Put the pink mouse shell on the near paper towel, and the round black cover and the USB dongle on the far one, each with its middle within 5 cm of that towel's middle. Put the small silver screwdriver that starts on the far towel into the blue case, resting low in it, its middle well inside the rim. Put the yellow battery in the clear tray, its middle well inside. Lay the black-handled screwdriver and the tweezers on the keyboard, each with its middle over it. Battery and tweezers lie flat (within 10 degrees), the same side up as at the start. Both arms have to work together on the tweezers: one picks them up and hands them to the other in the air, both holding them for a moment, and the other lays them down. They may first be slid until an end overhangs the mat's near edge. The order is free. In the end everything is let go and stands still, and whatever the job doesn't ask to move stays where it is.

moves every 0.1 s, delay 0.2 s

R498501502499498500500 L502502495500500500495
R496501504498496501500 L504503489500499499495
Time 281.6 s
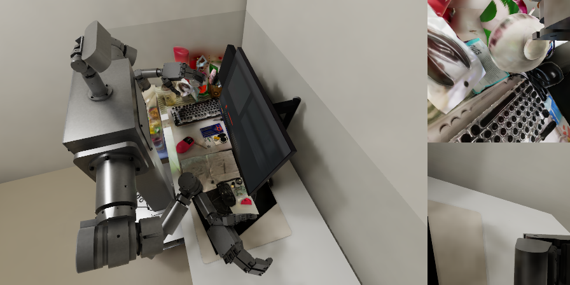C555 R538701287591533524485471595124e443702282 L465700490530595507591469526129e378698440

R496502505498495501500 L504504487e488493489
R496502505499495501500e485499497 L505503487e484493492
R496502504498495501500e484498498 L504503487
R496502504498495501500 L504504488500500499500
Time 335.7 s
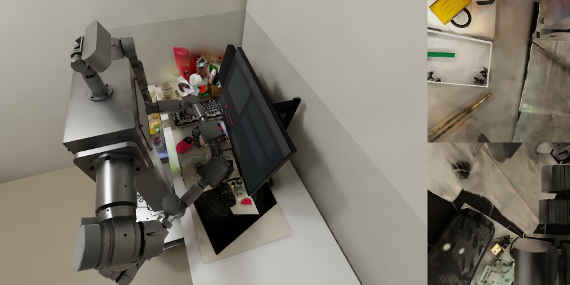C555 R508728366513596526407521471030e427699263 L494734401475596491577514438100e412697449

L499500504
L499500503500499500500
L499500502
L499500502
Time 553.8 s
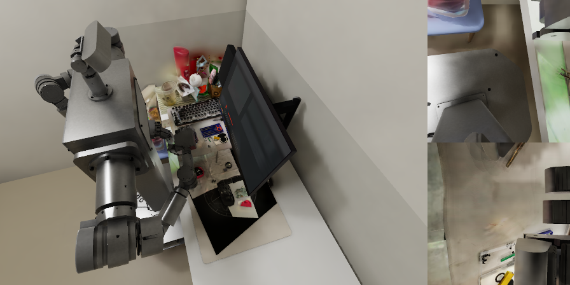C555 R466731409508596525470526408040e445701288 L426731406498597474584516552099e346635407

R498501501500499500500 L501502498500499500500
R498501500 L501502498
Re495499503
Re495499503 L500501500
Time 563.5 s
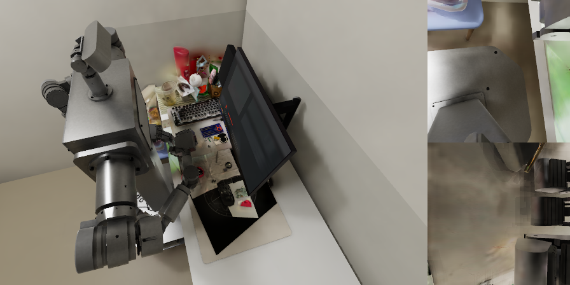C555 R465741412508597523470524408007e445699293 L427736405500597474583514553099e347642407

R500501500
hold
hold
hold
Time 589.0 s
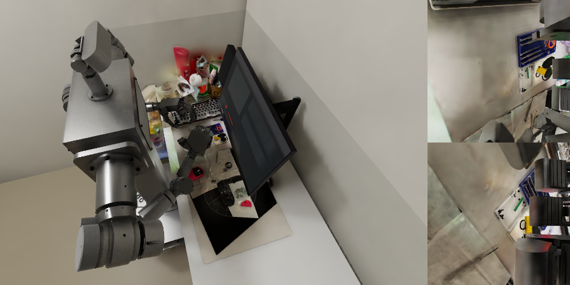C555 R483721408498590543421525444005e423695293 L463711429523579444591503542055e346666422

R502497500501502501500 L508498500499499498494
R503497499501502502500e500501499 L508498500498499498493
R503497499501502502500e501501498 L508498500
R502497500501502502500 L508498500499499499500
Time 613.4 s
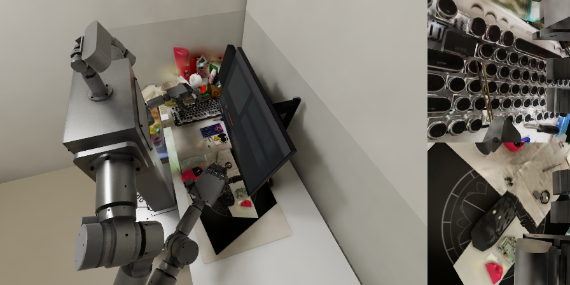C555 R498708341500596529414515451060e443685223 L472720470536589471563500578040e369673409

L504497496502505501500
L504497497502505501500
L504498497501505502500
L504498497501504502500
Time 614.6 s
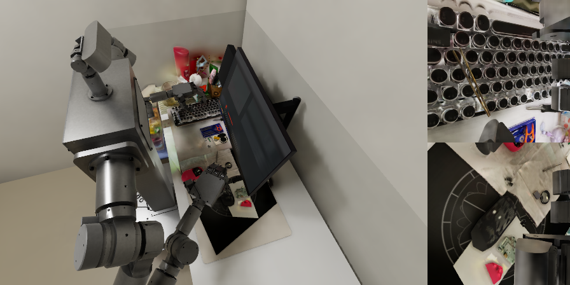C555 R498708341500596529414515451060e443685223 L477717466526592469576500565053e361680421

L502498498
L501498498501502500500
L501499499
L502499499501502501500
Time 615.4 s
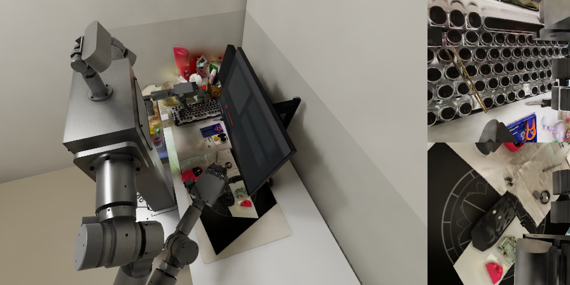C555 R498708341500596529414515451060e443685223 L478716465523593470579500561053e359682427

hold
hold
hold
hold
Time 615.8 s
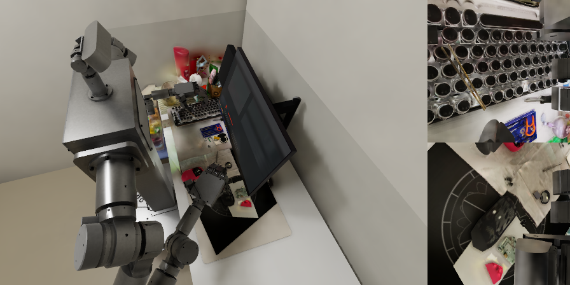C555 R498708341500596529414515451060e443685223 L479716464522593469581500559053e358683430

L499502494500500502525
L498504488500500504525
L498505487500500504511
L498505488500500504500
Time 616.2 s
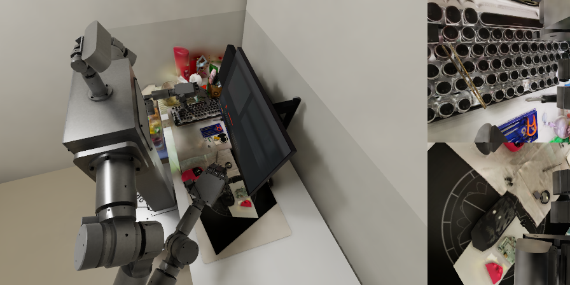C555 R498708341500596529414514451060e443685223 L479716464521593469581501559067e358683430

L497505487499500504500
L497504487499500504500
L498504489500500503500
L499504489500500503526
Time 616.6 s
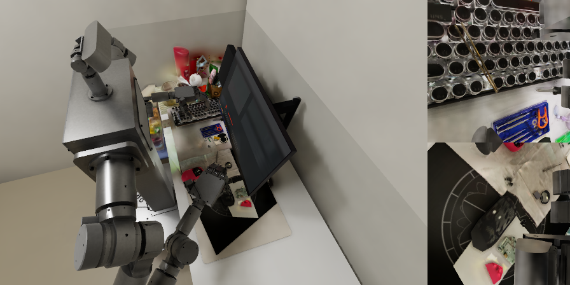C555 R498708341500596529414514451060e443685223 L478718457515594469581507558077e357680426

L499505487499499504526
L498505487499500504512
L498505487499500504500
L499506487500500504500
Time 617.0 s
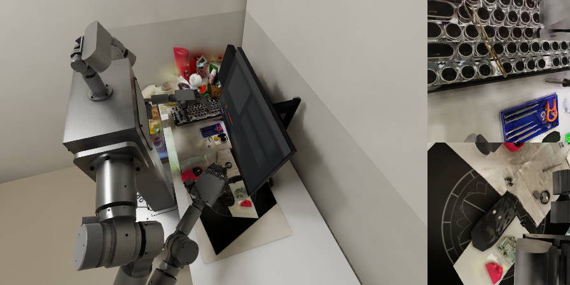C555 R498708341500596529414514451060e443685223 L478720453511594469580511559101e357678423

L499505487500500504500
L499504490499500503500
L504505494499500502515
L509508496500500502515
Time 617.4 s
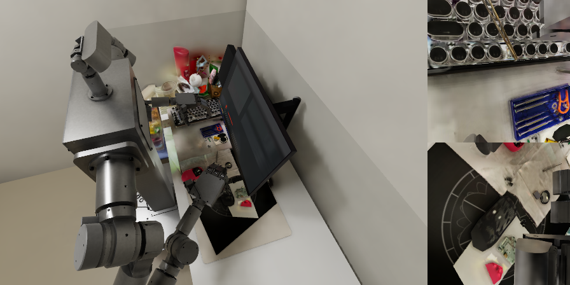C555 R498708341500596529414514451060e443685223 L477722447505595468580516558102e357675420

L511508497500500502507
L511508497500500502500
L510507498500500502500
L511506500500500501507
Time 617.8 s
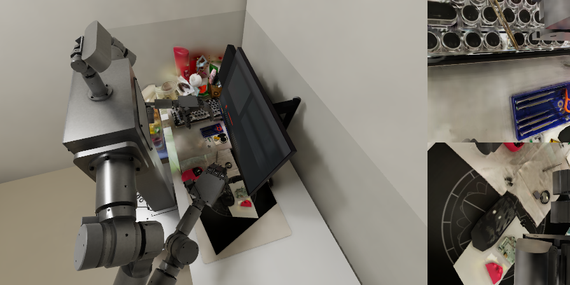C555 R498708341500596529414514451060e443685223 L480725445501594467579519558115e360677421

L512506502500500501507e510509504
L511505502
L510505503
L509504502
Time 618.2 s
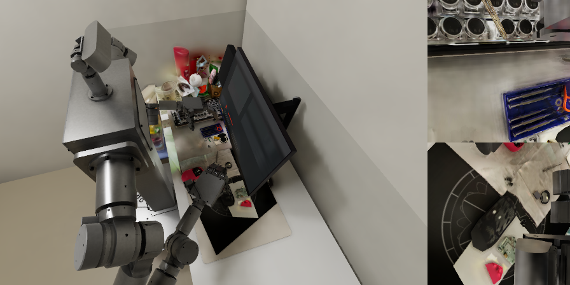C555 R498708341500596529414514451060e443685223 L484728444500594466579521558121e363681422

L507503502
L507502502
L507501502
L507501502
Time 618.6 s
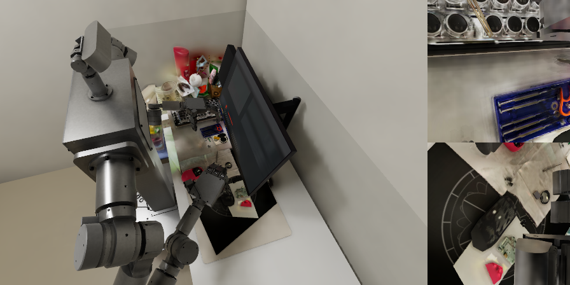C555 R498708341500596529414514451060e443685223 L488730445499594466579521558121e367684424

L506501502
L505501501
L505501501
L504501501e502506510
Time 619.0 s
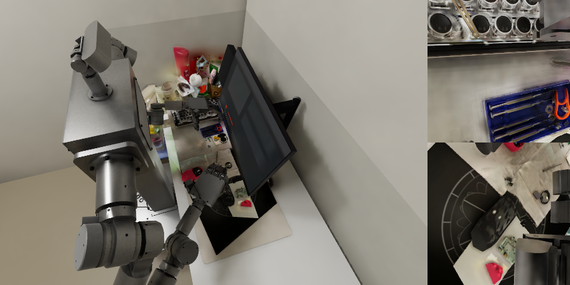C555 R498708341500596529414514451060e443685223 L491730446499594467578521558121e369686427

L504500501e501506510
L504500500
L503501501
L503500501
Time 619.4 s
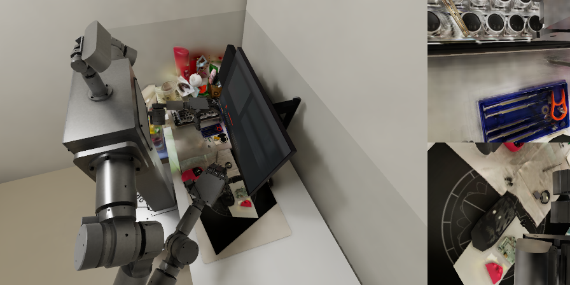C555 R498708341500596529414514451060e443685223 L493731447499594467578521558121e370689430

L503500501
L503500501
L502500500
L502501500
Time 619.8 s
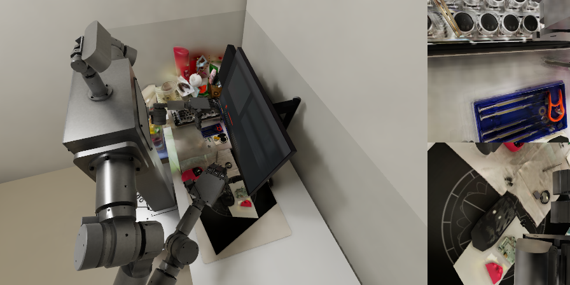C555 R498708341500596529414514451060e443685223 L494731447499594467578521558121e370690432

L502501501
L503500501
L503500500
L502500500
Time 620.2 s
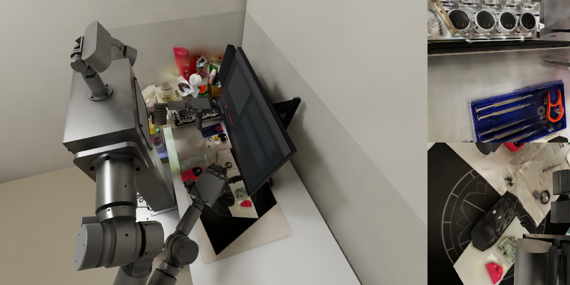C555 R498708341500596529414514451060e443685223 L495731447499594467578521558121e371690433

L502500501
L503500501
L503499500
L501499500
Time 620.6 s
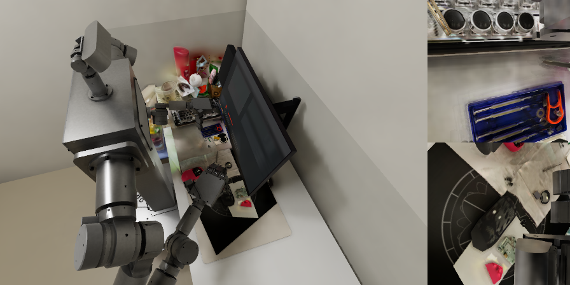C555 R498708341500596529414514451060e443685223 L495732447498594467578521558121e372691434

L500500500500500500500
L500500500
L502498500
hold
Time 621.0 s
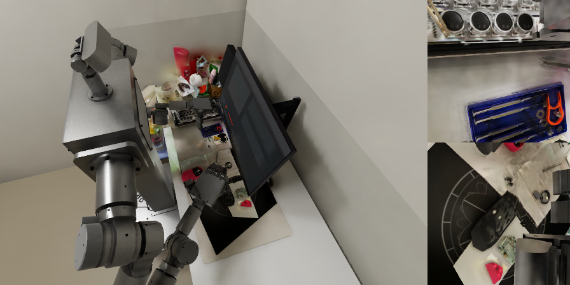C555 R498708341500596529414514451060e443685223 L495732448498595468578521558121e372691435

hold
Le501496489
L500501500499499499500e503494482
L502500496495499498500
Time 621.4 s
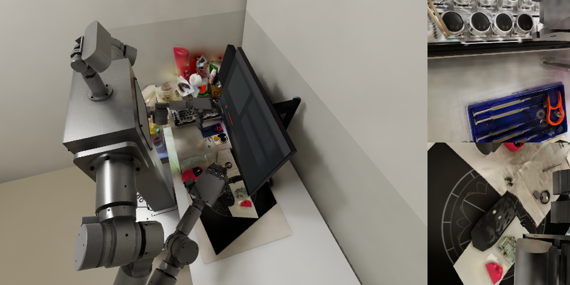C555 R498708341500596529414514451060e443685223 L495732448498595468578522558122e372692437

L500502499
L500502500e503494484
L501502500e505493482
L502502496497499499500e505494483
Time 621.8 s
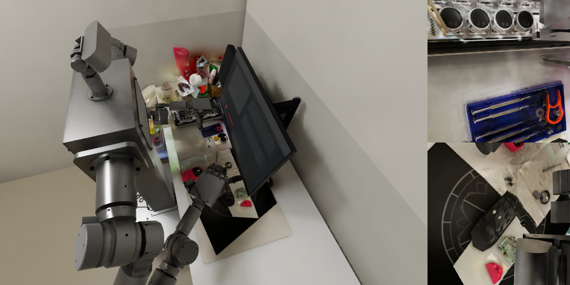C555 R498708341500596529414514451060e443685223 L495732448499595468579521558122e373691433

L503501495496499499500e504495485
L502501497496499499500e503496489
L501502499e502497490
L501502499e503496488
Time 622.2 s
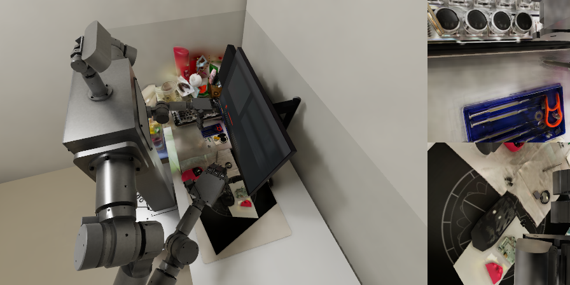C555 R498708341500596529414514451060e443685223 L496733448500595468578520559122e374690430

Le503496489
Le503496489
Le502496489
Le502496489
L494501498
L488501497
L486501496
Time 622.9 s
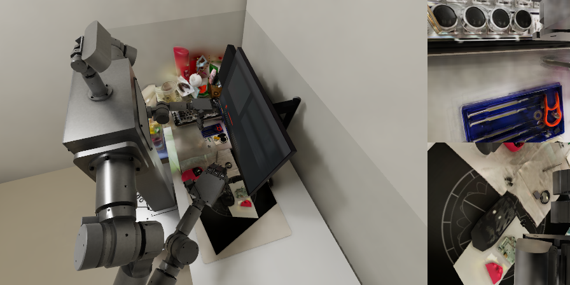C555 R498708341500596529414514451060e443685223 L496733448501594467578520559122e374690430

L486501496
L486501497
L487501497
L487501497
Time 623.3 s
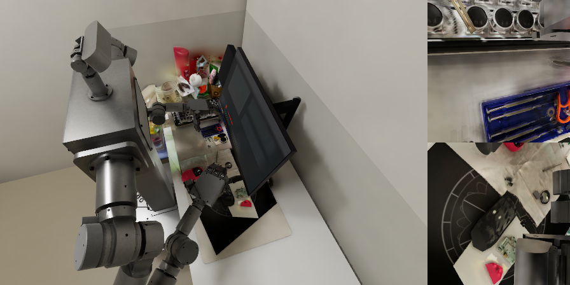C555 R498708341500596529414514451060e443685223 L492733446501594466578521559124e370688429

L486501497
L486500496
L485500496
L486501497e491488489
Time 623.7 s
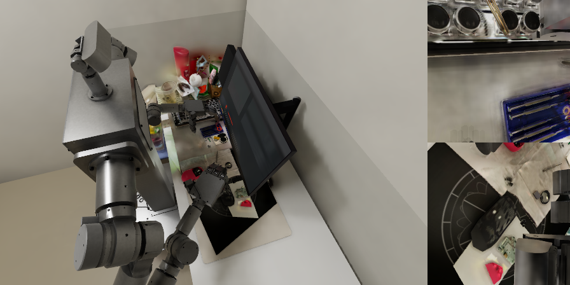C555 R498708341500596529414514451060e443685223 L485733445500594466578521559123e364684428

L487501497e493488487
L485503497504501502500
L486501497
L486500496
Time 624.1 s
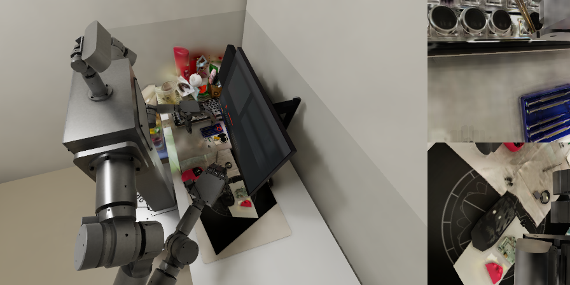C555 R498708341500596529414514451060e443685223 L480733443500594466578521559123e360680424

L486500496
L486501496
L487501496
L487500496
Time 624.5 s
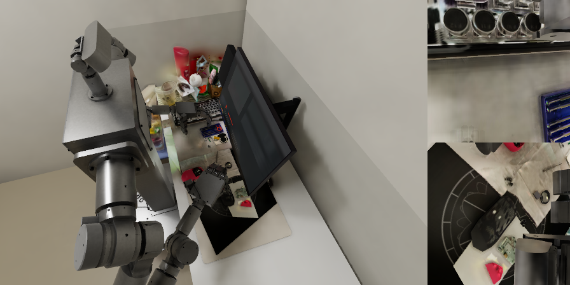C555 R498708341500596529414514451060e443685223 L473734442499594467578521559123e356675422

L487500496
L487500495
L487500495
L487500495
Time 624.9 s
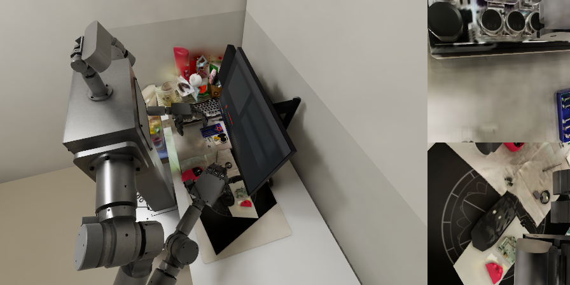C555 R498708341500596529414514451060e443685223 L469734440499594467578521559123e353671420

L487500496e497487491
L487500496e498487490
L487501496
L486501495
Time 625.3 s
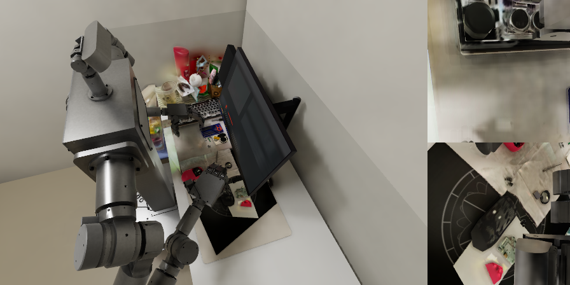C555 R498708341500596529414514451060e443685223 L463733438500594466578521559123e350666417

L486500495
L487500495
L487500495
L487500495
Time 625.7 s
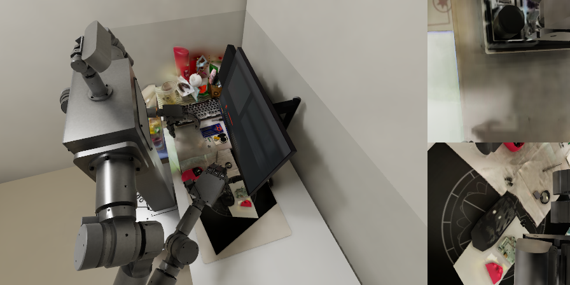C555 R498708341500596529414514451060e443685223 L457733436500594467578521559123e348660415

L487501495
L487500495e501488492
L488500495e502489492
L489501496
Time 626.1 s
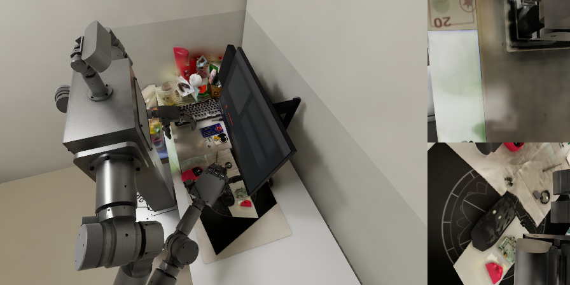C555 R498708341500596529414514451060e443685223 L452733434500594467578521559123e346656414

L491500497
L491500497
L494501498
L497500499
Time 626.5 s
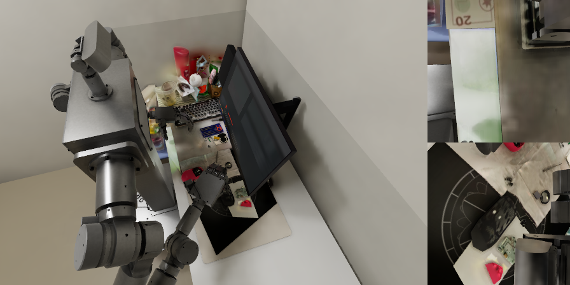C555 R498708341500596529414514451060e443685223 L448733433500594467578521559123e346652412

hold
L500494500
L500488499
L500487499e501488494
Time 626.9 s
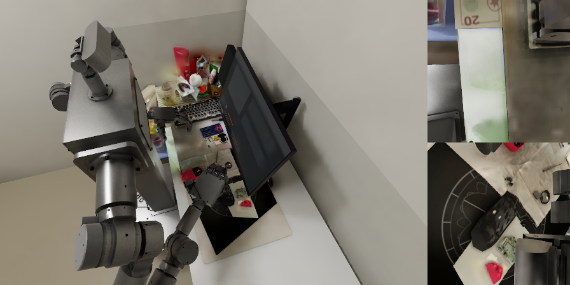C555 R498708341500596529414514451060e443685223 L446733432500594467578521559123e346650412

L500487499e502488494
L500486500
L500493500
L499499500
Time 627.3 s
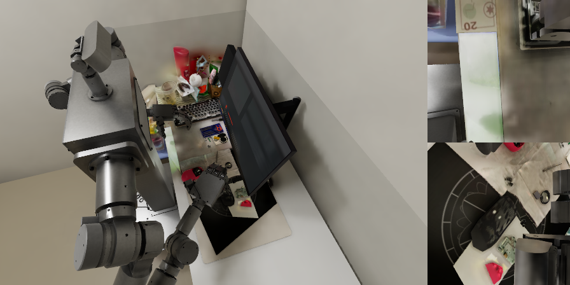C555 R498708341500596529414514451060e443685223 L446728432500594467578521559123e346646410

L500500499
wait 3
L505501503500501500500
L510501506500502500500
L512501507500503500500
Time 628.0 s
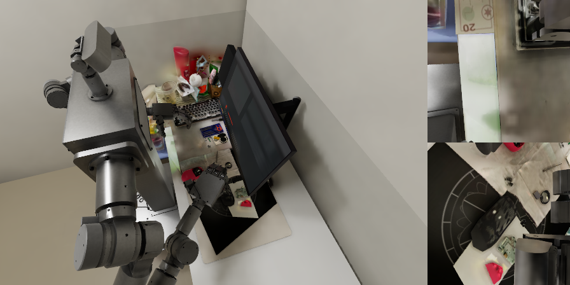C555 R498708341500596529414514451060e443685223 L446726432500594467578521559123e345645410

L513501507
L513501507501502499500
L513501507500503499500
L512502507500503500500
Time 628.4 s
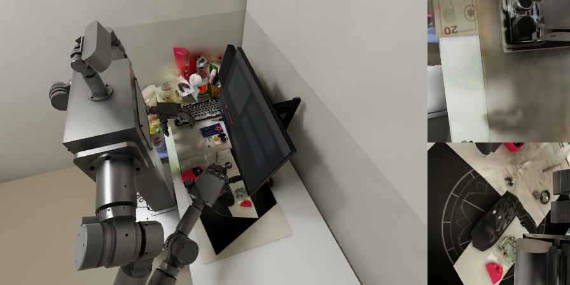C555 R498708341500596529414514451060e443685223 L451727434498594466580522556123e345652414

L508501505
L509501505501502500500
L511501506
L512501507500502500500
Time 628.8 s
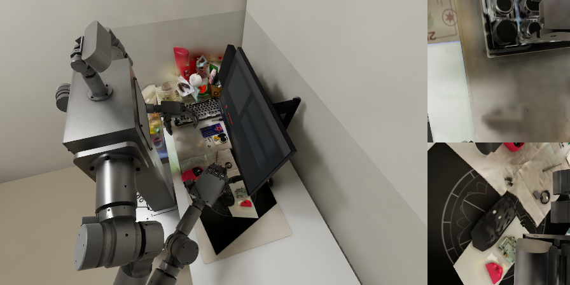C555 R498708341500596529414514451060e443685223 L456727436497594466582521553123e344659418

L512501506500503500500
L513501507501503500500
L513501507501503500500
L513502507
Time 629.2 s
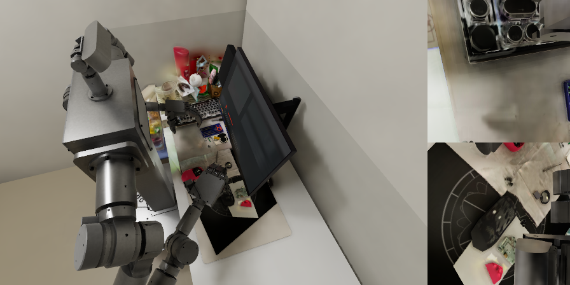C555 R498708341500596529414514451060e443685223 L461728439496594466584522550123e344667425

L508501505e503512511
L508500505500502500500
L511501506
L513501507501502499500e507517521
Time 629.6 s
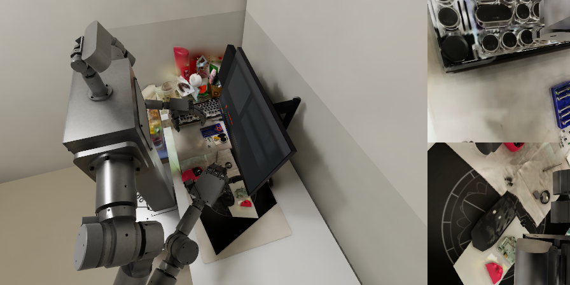C555 R498708341500596529414514451060e443685223 L466728441495594467585521548123e346674433

L513501506501503499500
L513501506
L513502506500502500500
L511502506
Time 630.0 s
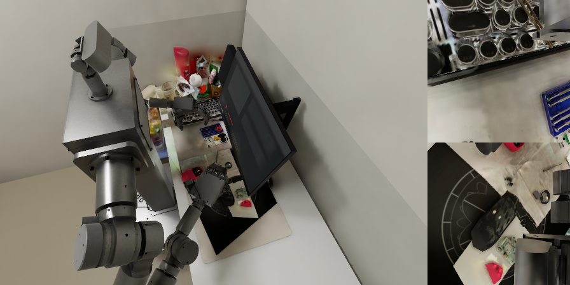C555 R498708341500596529414514451060e443685223 L471729444495594467587521546123e348681443

L512501506501502500500
L513501505
L513501505
L513501504
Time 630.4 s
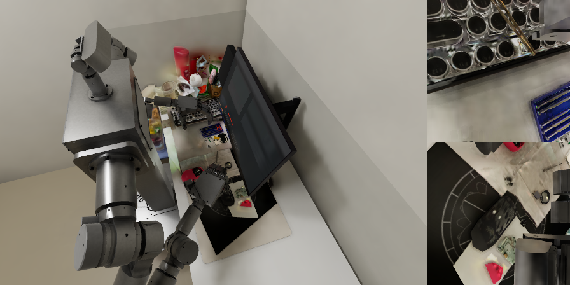C555 R498708341500596529414514451060e443685223 L475730446494594467588521544123e352686452

L512501504
L510501504
L509501503e509506514
L509501503e509505514
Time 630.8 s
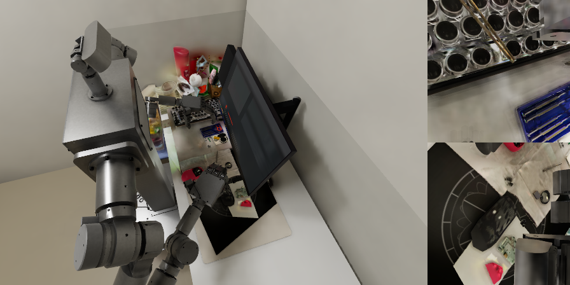C555 R498708341500596529414514451060e443685223 L481730448494594468588521543123e357690458

L508502505503501500500
L507501503
L507500502
L506500502
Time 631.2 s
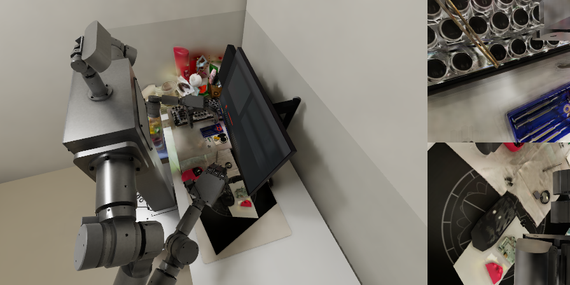C555 R498708341500596529414514451060e443685223 L484731449494594468588521543123e360693463

L505500501
L505501501e505502499
L505501501
L504500500
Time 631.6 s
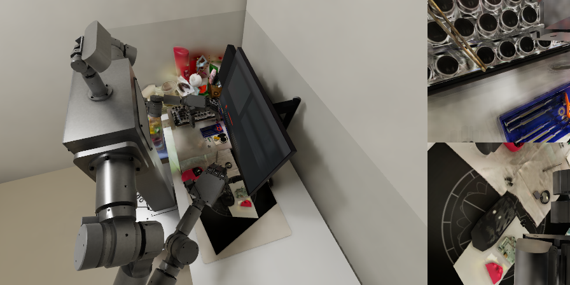C555 R498708341500596529414514451060e443685223 L487731450493595468588520543123e363694465

L504500501
L504500501
L503500501
L502500501
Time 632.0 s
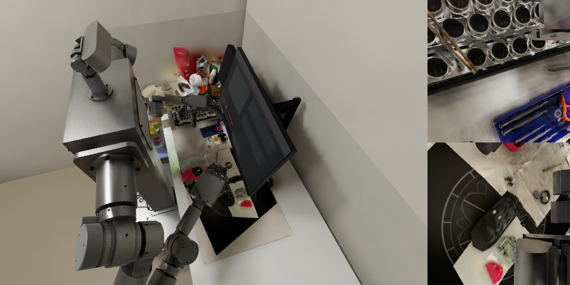C555 R498708341500596529414514451060e443685223 L488731450494594468588521543123e365694466

L502500501
L502500500
L503500500
L503500501
